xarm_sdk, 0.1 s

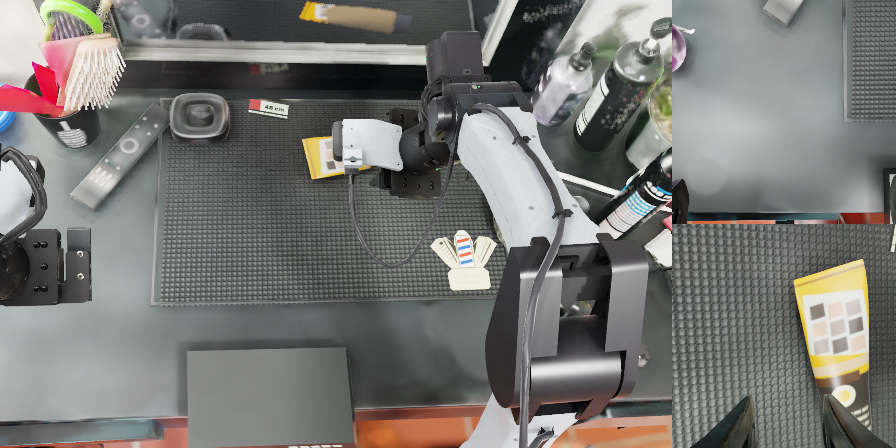R 405 -150 97, 22 38 -90, 97 0 24, 34. L 244 224 209, 37 2 -93, 1 -100 -2, 98. Camera 9 -16 864, 38 -9 -92, -5 -100 8
right.set_servo_cartesian([404.5, -150.5, 96.8, 165.4, -21.5, 95.3])
right.set_gripper_position(292)
left.set_servo_cartesian([244.1, 223.8, 208.6, -178.9, -21.7, 0.3])
left.set_gripper_position(850)

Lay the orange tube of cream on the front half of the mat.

right.set_servo_cartesian([402.1, -151.4, 86.4, 167.0, -21.1, 94.7])
right.set_gripper_position(186)
left.set_servo_cartesian([244.1, 223.7, 208.5, -178.8, -21.7, 0.2])
